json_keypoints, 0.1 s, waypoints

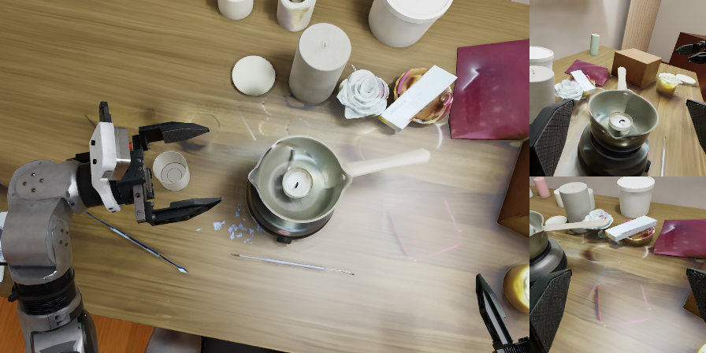R 229 -275 184, 88 38 -28, 39 -92 -4, 82. L 277 96 211, 38 -93 0, -91 -37 17, 82. Camera 155 35 705, 24 -1 -97, 19 -98 6
{"right": {"points": [123.9, -321.2, 218.6, 209.4, -228.2, 186.5, 249.2, -322.2, 182.5]}, "left": {"points": [231.9, 207.4, 211.3, 230.8, 77.3, 219.4, 324.0, 115.5, 202.0]}}

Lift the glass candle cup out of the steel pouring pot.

{"left": {"points": [282.9, 87.9, 243.1, 223.0, -22.4, 208.0, 324.2, -25.9, 194.6]}}
